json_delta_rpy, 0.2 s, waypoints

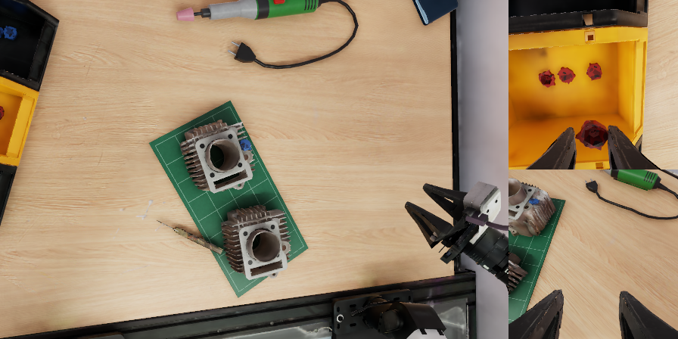R 255 -253 220, 60 48 -64, 63 -78 1, 41. L 384 398 108, 12 -7 -99, -32 -95 3, 22. Camera 306 207 714, 0 -33 -94, -2 -94 33

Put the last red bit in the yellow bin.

{"right": {"position": {"x": -0.1, "y": 0.1, "z": -0.1}, "rotation": {"roll": 0.0, "pitch": 0.1, "yaw": 0.0}, "grip": 0.45}, "left": {"position": {"x": 19.1, "y": 11.1, "z": -22.0}, "rotation": {"roll": -0.4, "pitch": -2.0, "yaw": -1.0}, "grip": 0.20}}
